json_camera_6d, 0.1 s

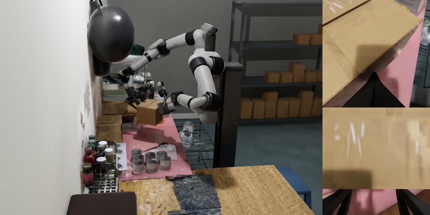R -132 -2 2032, 48 87 10, -38 31 -87, 57. L 3 27 1980, -33 33 88, 90 -16 40, 0. Camera 897, 0 -94 -34
{"right": {"position": [-0.132, -0.002, 2.032], "rotation": [0.793, -0.379, -0.476, -0.376, 0.310, -0.873], "gripper": 0.057}, "left": {"position": [0.003, 0.027, 1.980], "rotation": [-0.274, -0.930, 0.245, 0.904, -0.162, 0.396], "gripper": 0.000}}

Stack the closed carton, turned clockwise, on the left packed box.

{"right": {"position": [-0.129, -0.001, 2.022], "rotation": [0.766, -0.403, -0.501, -0.407, 0.298, -0.863], "gripper": 0.058}, "left": {"position": [-0.024, 0.013, 1.965], "rotation": [-0.228, -0.941, 0.250, 0.907, -0.112, 0.406], "gripper": 0.000}}
